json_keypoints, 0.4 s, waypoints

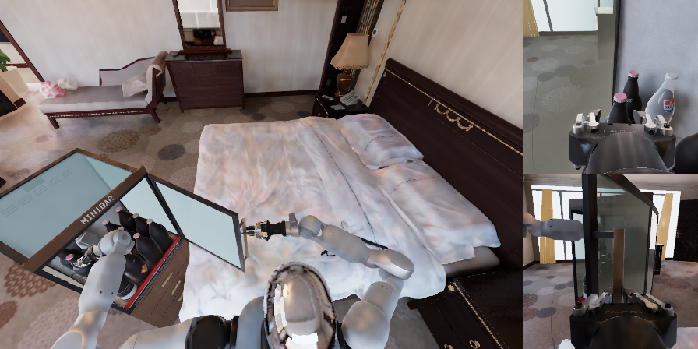R 389 151 419, -2 99 -14, 100 2 0, 17. L 288 888 343, 1 84 -54, 100 -1 1, 56. Camera -68 73 1261, 70 0 -72, 1 -100 1
{"right": {"points": [391.1, 32.4, 436.3, 370.2, 150.8, 419.4, 407.5, 151.5, 419.4]}, "left": {"points": [287.0, 786.9, 407.4, 326.4, 887.6, 343.0, 250.5, 888.1, 342.0]}}

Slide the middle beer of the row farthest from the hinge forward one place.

{"right": {"points": [393.0, 30.3, 437.2, 381.7, 149.0, 420.3, 401.7, 149.3, 420.4]}, "left": {"points": [305.2, 811.9, 404.9, 337.4, 914.6, 339.8, 261.8, 910.4, 339.8]}}
